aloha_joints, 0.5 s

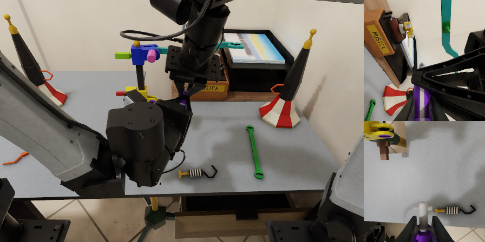R joints 52 96 92 -69 5 53, 236 -29 197, 24 18 -95, 0 -98 -19, 14. L joints -81 96 32 65 -60 -79, 206 -26 189, 94 -34 0, -6 -17 98, 14. Camera -166 -14 465, 75 -2 -66, -1 -100 3
[-1.406, 1.681, 0.556, 1.135, -1.055, -1.378, 0.14, 0.910, 1.679, 1.610, -1.209, 0.083, 0.925, 0.14]

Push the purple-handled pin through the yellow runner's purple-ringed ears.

[-1.406, 1.680, 0.550, 1.135, -1.054, -1.380, 0.00, 0.911, 1.677, 1.625, -1.215, 0.080, 0.924, 0.32]
